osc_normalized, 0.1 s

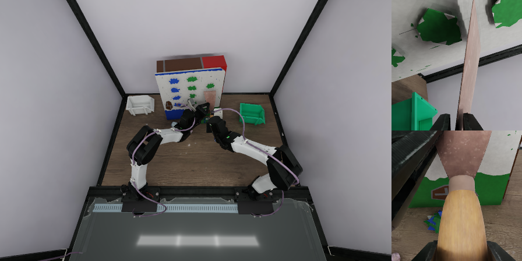R 373 -90 194, 89 12 -45, 12 -99 -4, 28. L 450 -62 230, 79 -61 0, -20 -26 94, 7. Camera -168 0 958, 52 1 -85, 0 -100 -1

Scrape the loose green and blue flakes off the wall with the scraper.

[0.024, 0.011, 0.002, 0.002, -0.006, 0.003, 1.00, 0.022, 0.000, 0.001, 0.000, 0.000, 0.000, 0.90]
